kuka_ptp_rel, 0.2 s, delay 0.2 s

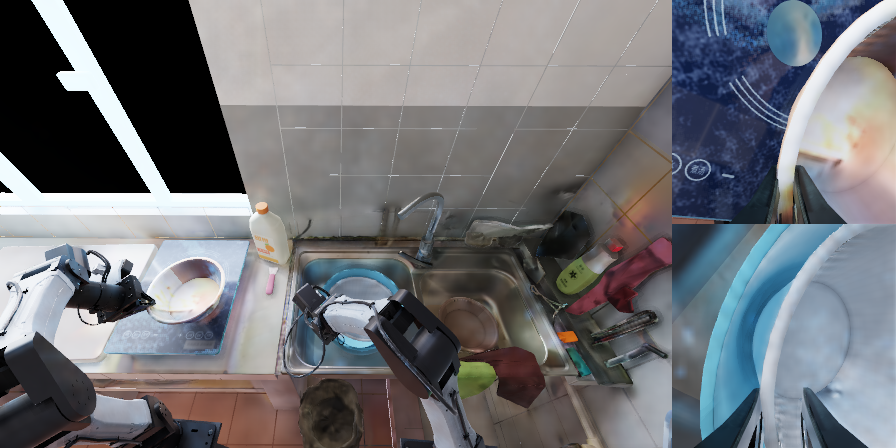R joints 50 121 71 -28 21 0, 309 -40 139, 40 -9 -91, 67 -65 36, 24. L joints 39 82 64 -63 23 4, 255 427 304, 36 -22 -90, 47 -80 38, 10. Camera -54 -65 964, 68 5 -73, 7 -100 0

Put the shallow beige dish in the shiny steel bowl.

R: PTP_REL {A1 -6.79, A2 -6.00, A3 -3.96, A4 -1.01, A5 -3.01, A6 -2.09}
R: GRIP(27.9)
L: PTP_REL {A1 -14.35, A2 -3.39, A3 -1.83, A4 2.86, A5 -6.07, A6 -15.45}
L: GRIP(0.0)
